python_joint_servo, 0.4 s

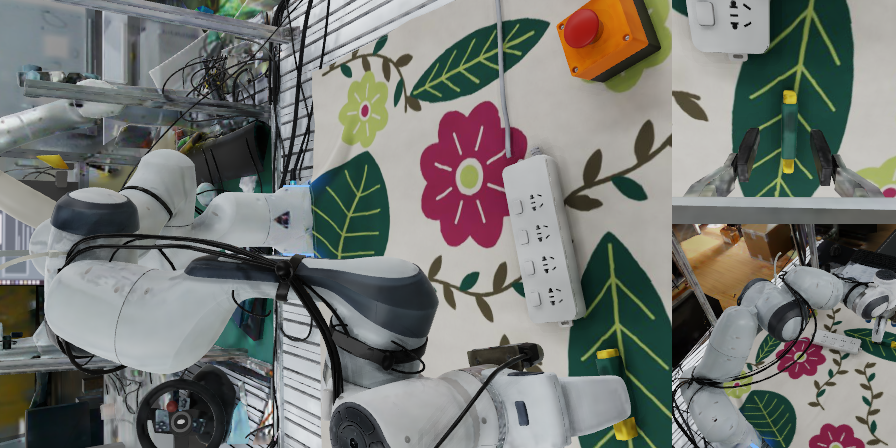R joints -15 43 -1 -91 2 135 -78, 671 -198 63, 1 0 -100, 97 26 1, 48. Camera 1058 -13 673, -83 0 -56, 56 0 -83
arm.servo_j([-0.267, 0.751, -0.023, -1.590, 0.029, 2.361, -1.360])
arm.gripper.move(0.048)

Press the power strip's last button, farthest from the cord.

arm.servo_j([-0.208, 0.544, -0.022, -1.936, 0.021, 2.487, -1.291])
arm.gripper.move(0.015)
